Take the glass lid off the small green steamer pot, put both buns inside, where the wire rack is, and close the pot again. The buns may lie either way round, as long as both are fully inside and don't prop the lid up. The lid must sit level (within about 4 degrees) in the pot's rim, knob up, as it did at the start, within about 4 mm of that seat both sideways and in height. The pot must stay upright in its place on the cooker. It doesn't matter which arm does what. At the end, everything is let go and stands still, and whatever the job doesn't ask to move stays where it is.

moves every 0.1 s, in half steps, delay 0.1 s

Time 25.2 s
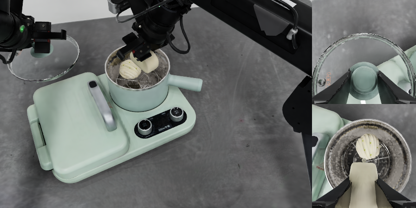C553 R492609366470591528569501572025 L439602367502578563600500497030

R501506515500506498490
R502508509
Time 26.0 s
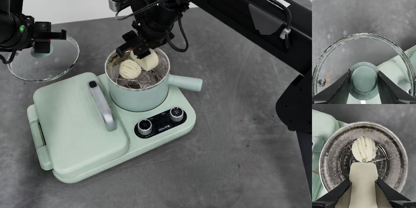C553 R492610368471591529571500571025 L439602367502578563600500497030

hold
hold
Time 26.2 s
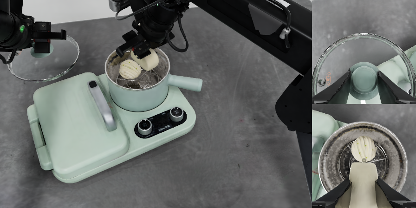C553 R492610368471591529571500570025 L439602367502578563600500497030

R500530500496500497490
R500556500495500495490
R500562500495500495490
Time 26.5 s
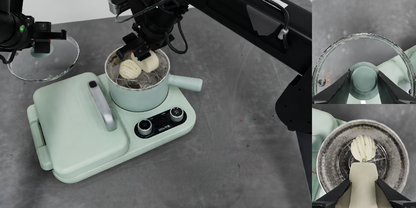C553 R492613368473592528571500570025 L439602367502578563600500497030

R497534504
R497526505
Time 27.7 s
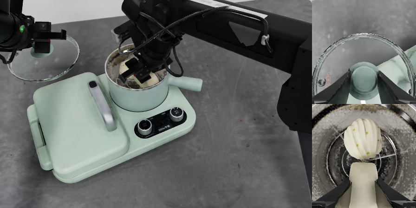C553 R493629368475593525571500570025 L439602367502578563600500497030

hold
hold
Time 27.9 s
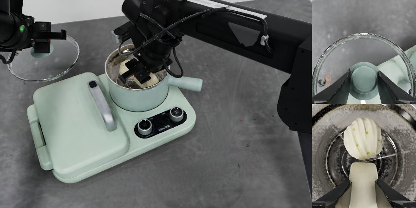C553 R492629368475593526571500570025 L439602367502578563600500497030

hold
R500498500500500500520
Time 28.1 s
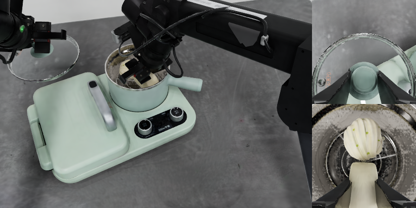C553 R492629368475593526571500570025 L439602367502578563600500497030

R500498500500500500520
R500498500500500500517
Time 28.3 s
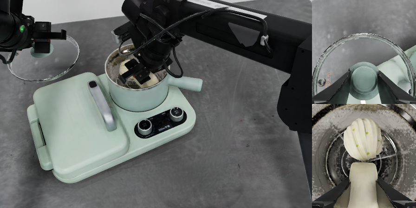C553 R492629368475593526571500570041 L439602367502578563600500497030

hold
hold
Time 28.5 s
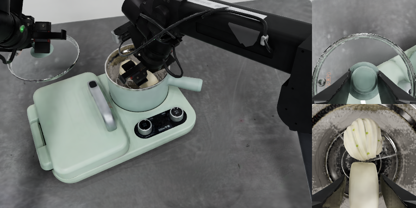C553 R492629368475593526571500570044 L439602367502578563600500497030

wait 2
R500462500
R500424500502500502500
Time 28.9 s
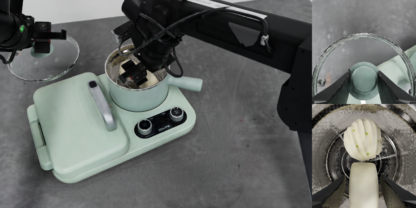C553 R492628368475593526571500570044 L439602367502578563600500497030

R500404498505500505500
R503410495505500505500
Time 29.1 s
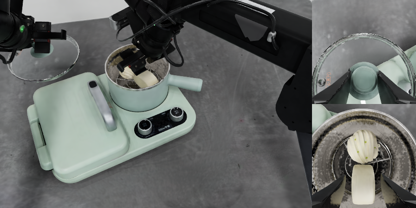C553 R492616369472592528571500570044 L439602367502578563600500497030

R504446493
R503482495
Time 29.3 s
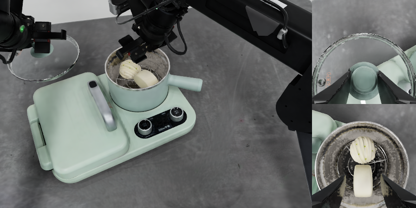C553 R492608369470590531571500570044 L439602367502578563600500497030

R503508495
R500508498
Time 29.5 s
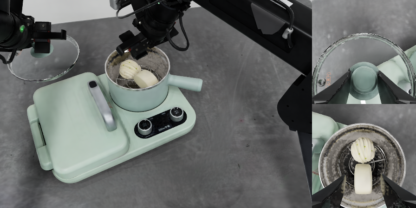C553 R492609368470591530571500570044 L439602367502578563600500497030

R498506500
R498506500
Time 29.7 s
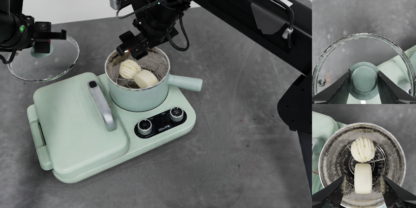C553 R492609368471591530571500570044 L439602367502578563600500497030

R498506500
hold
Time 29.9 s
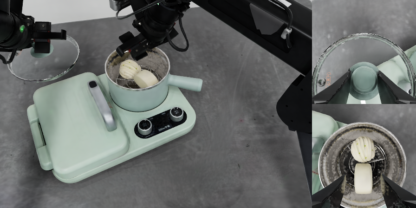C553 R492609368471591530571500570044 L439602367502578563600500497030

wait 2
R530498494500504500500 L528500502500506500490
R558494485500510500500 L558502506500512500490
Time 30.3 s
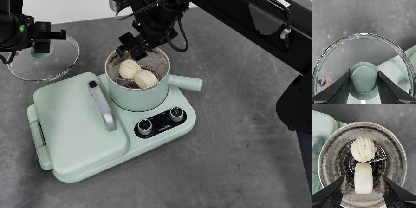C553 R493611367472592529571500570044 L440602367502578563600501496030

R572482488502514502500 L574502509500516500490
R571478492504514503500 L574504509498516500490
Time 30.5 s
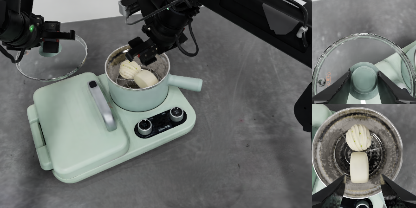C553 R501609365474592530574500567044 L448602368506578563600501490030

R572484488502512502500 L570502508500516500490
R572486488502512502500 L568504506500514500490
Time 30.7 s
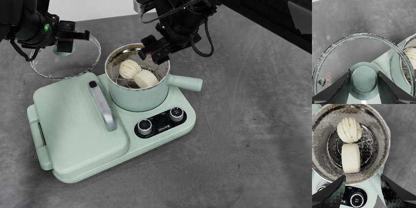C553 R506609364475592530576500565044 L453602369508578563599500486030

R570484488504514503500 L570504508500514500490
R570484486504514503500 L571502510500514500490
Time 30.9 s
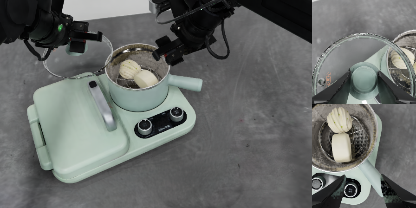C553 R513608363476592531579500561044 L459603369512577562598500481030

R570484486504512503500 L568504508498514500490
R572484488502512502500 L568506506498514502490
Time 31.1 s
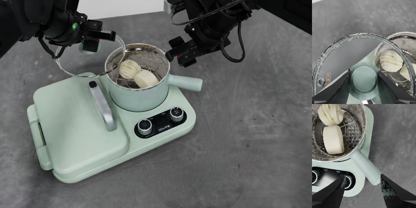C553 R520607361477592533582500558044 L466602370515577562597500476030

R572484488502512502500 L568506506498514502490
R564488484502510500500 L564506505498514502490
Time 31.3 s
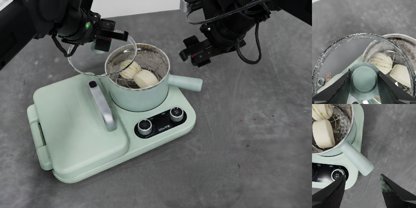C553 R527606360478591534584500554044 L473603371518577561596500472030

R544490486 L540504504498510500490
R520494494 L532504502500508500490
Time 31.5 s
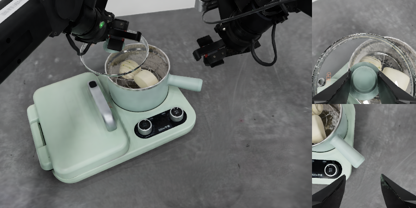C553 R532605359479591535586500551044 L479603372520578560595500468030

R506498499 L532504502500508500490
L531504506500506502490
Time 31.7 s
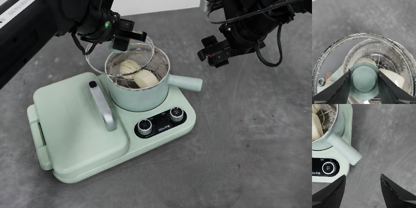C553 R534605359480591536586499550044 L482603372522577559594500466030

R500496498 L530504504500506502490
R502496498 L522506500498506502490
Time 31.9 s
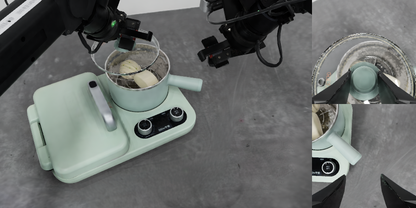C553 R534605358480591535586499551044 L486603372523577559593500464030

R500496498 L514506501
L514506501500504502490
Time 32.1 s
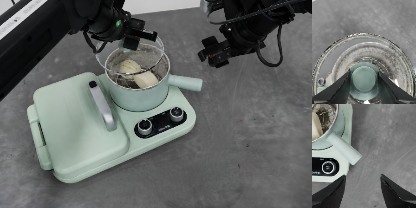C553 R534605358480591535586499551044 L487603373524577559593500463030

L516506501500506502490
L518504502
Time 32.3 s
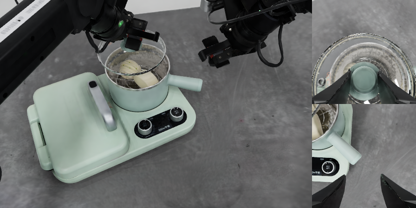C553 R534604358479591536586499551044 L489603373524578558592500462030

L514504503
L508504500
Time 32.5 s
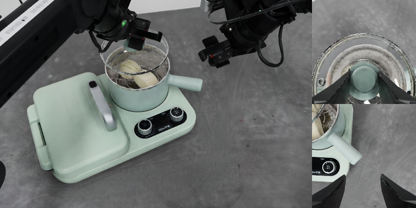C553 R534604358479591536586500551044 L490603373525577558592500461030

L502506500
L498506500
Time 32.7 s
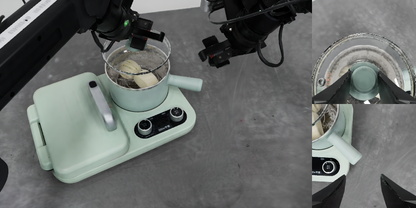C553 R534604358479591536586500551044 L491603373525577558592500460030

L498504500
L498504500
L498504500
L498504500
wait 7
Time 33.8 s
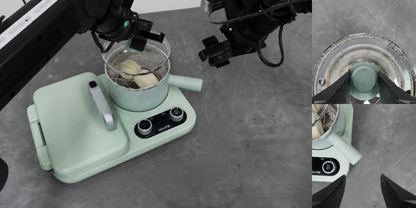C553 R534604358479591536586500551044 L490603373525578558592500460030

L500518500
L500532500
L500530500
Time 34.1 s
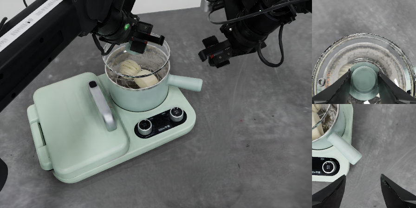C553 R534604358479591536586500551044 L490609372524579556592500460030

L502512502
L501494504507500497490
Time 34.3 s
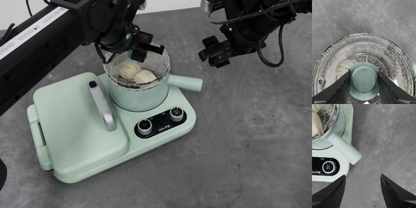C553 R534604358479591536586500551044 L490611372524580555592500460030

L501496504505502497490
L502500502
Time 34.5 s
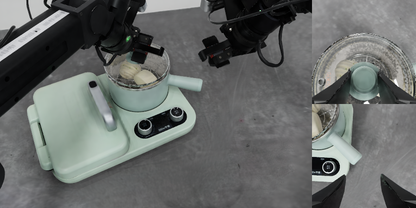C553 R534604358479591536586500551044 L490612372524579556592500460030

L502502500
L502502500
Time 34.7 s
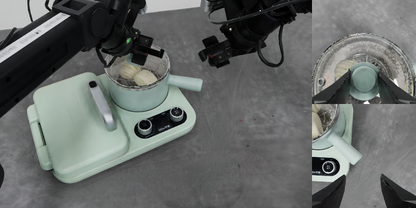C553 R534604358479591536586500551044 L490613372524579556591501460030

L502502500
L502506500
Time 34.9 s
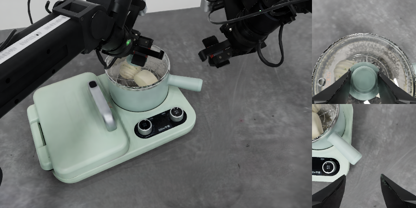C553 R534604358479591536586500551044 L491614372525578557591500459030

L502504498
hold
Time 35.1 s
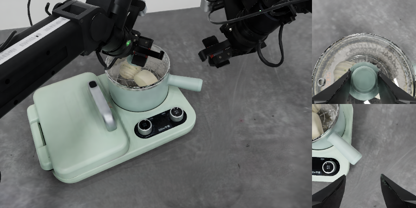C553 R534604358479591536586500551044 L491614373525578558591501459030

L500502498
hold
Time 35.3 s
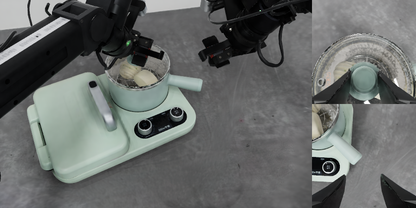C553 R534604358479591536586500551044 L491614373525578558591501459030

L501502496
L501502496
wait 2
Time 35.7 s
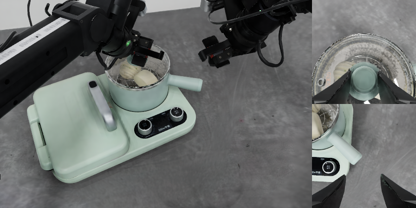C553 R534604358479591536586500551044 L491614373525577558591501459030

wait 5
L500502498498500500530
L500502498498500500530
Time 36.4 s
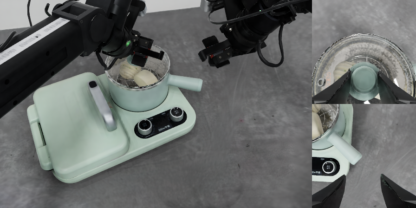C553 R534604358479591536586500551044 L491614372526578558591500459033

L500502500500498500526
L499498504502498500507
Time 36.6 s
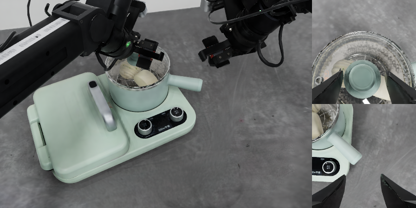C553 R534604358479591536586500551044 L491614372526578556591499458058

L497498505
L497496505
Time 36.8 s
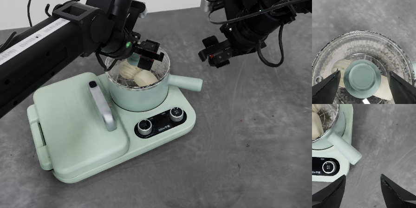C553 R534604358479591536586500551044 L491615372526578557591499459059

L499496504
L491466484
L483434464
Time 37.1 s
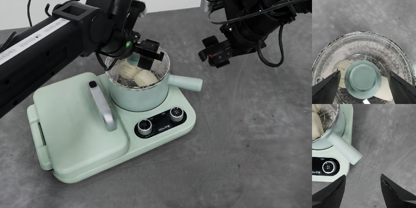C553 R534604358479591536586500551044 L491614372526578557591500459059

L477410451
L476410448
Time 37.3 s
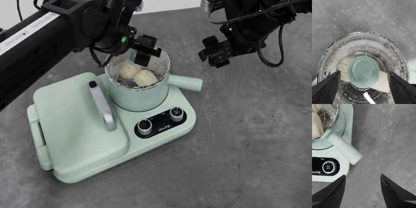C553 R534604358479591536586500551044 L489606368526577558591500459059

L483454464
L491490482
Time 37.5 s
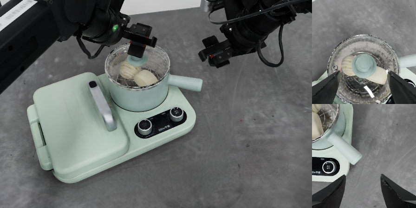C553 R534604358479591536586500551044 L487598365526576559591500459059

L497508493
L499508496
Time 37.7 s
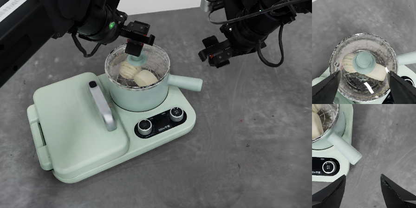C553 R534604358479591536586500551044 L486597363526577558591500459059

L498506498
L498504500
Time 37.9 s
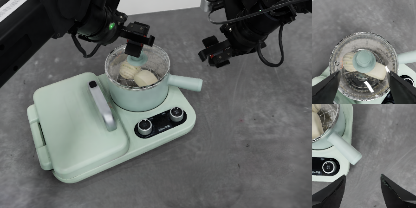C553 R534604358479591536586500551044 L486597363526577558591500459059

hold
hold
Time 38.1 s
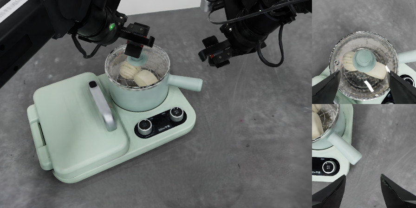C553 R534604358479591536586500551044 L486598363526578558591500459059

hold
hold
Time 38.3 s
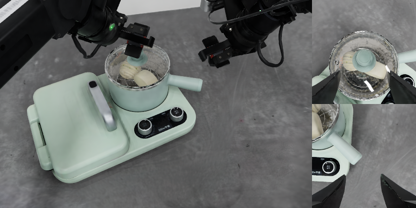C553 R534604358479591536586500551044 L486598363526578558591500459059

hold
hold
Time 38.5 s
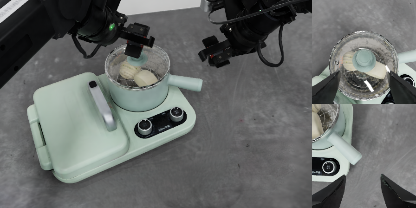C553 R534604358479591536586500551044 L486598363526578558591500459059

hold
hold
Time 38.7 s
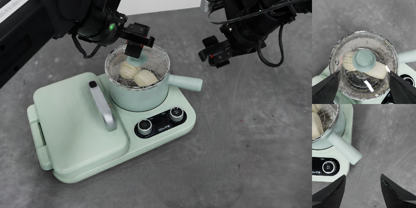C553 R534604358479591536586500551044 L486598363526578558591500459059

hold
hold
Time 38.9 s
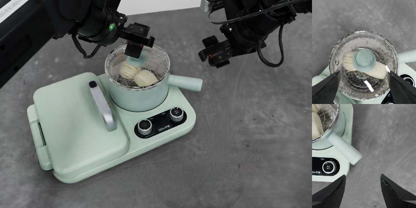C553 R534604358479591536586500551044 L486598363526578558591500459059

hold
hold
